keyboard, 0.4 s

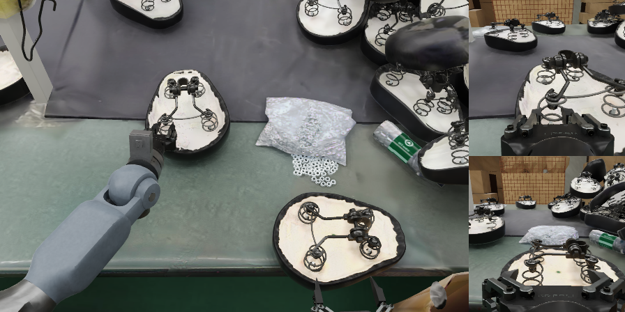R 212 815 261, -3 28 96, 100 1 3, 103. L -177 866 678, 8 44 89, 100 1 -10, 32. Camera 944, 0 83 56, 100 0 0

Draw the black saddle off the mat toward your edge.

L> a7 f4 s44 x32
